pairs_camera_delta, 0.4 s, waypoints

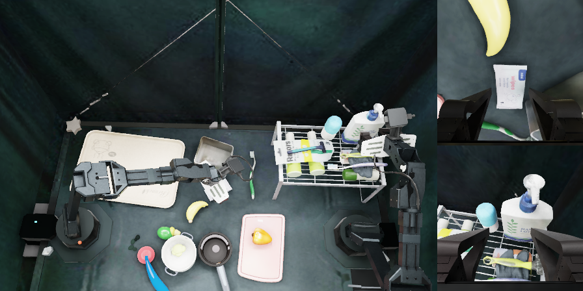R 446 -40 1107, -12 -46 88, 99 -12 7, 55. L -9 151 1336, 17 33 93, -51 -77 37, 55. Camera 1304, 1 -44 -90

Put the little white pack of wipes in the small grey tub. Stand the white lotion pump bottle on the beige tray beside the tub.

R: position x=+28 y=-32 z=+17 rotation rx=+11.8 ry=-0.2 rz=+3.9 | L: position x=+0 y=+6 z=+20 rotation rx=-0.3 ry=-0.8 rz=+0.0
